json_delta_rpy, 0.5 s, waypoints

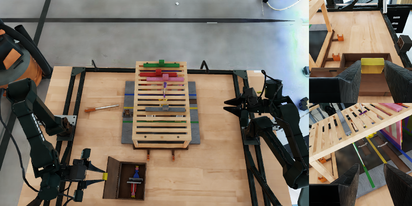R 72 -291 214, 18 91 -37, 90 -30 -31, 30. L -222 218 183, -3 -91 -41, -100 3 1, 26. Camera -297 12 1047, 41 1 -91, 2 -100 0

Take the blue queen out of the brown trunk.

{"right": {"position": {"x": -0.2, "y": -0.2, "z": -0.2}, "rotation": {"roll": -0.2, "pitch": -0.2, "yaw": 0.1}}, "left": {"position": {"x": -0.8, "y": 0.8, "z": -1.8}, "rotation": {"roll": 0.2, "pitch": -0.2, "yaw": -0.1}, "grip": 0.51}}
